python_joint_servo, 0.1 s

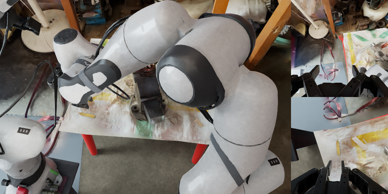R joints 29 17 31 -125 -14 139 -11, 277 186 117, 1 1 -100, 99 -16 1, 29. L joints 6 -64 5 -161 2 125 8, 346 365 389, 47 2 -88, 0 -100 -3, 88. Camera -225 -139 993, 54 11 -83, 19 -98 0
right.servo_j([0.514, 0.300, 0.549, -2.174, -0.248, 2.430, -0.198])
right.gripper.move(0.029)
left.servo_j([0.099, -1.120, 0.093, -2.815, 0.040, 2.189, 0.146])
left.gripper.move(0.088)

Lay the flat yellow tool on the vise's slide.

right.servo_j([0.537, 0.390, 0.534, -2.098, -0.300, 2.424, -0.222])
right.gripper.move(0.030)
